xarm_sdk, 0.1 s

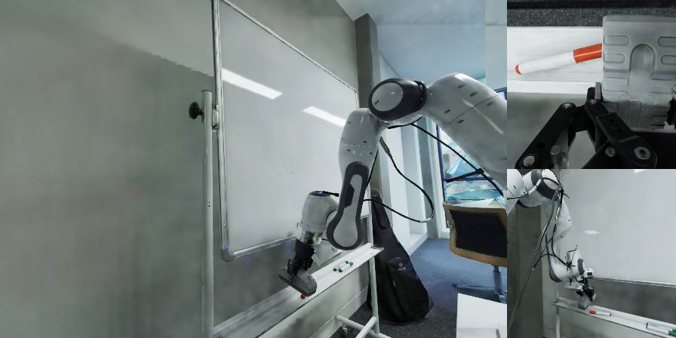R 591 -5 92, 35 -5 -93, 7 100 -3, 58. Camera 118 689 439, 70 -71 8, -71 -70 -3
arm.set_servo_cartesian([590.8, -5.0, 91.9, -178.1, 21.0, 176.6])
arm.set_gripper_position(563)

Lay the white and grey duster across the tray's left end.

arm.set_servo_cartesian([582.9, 41.8, 99.0, -178.9, 20.5, 175.3])
arm.set_gripper_position(174)
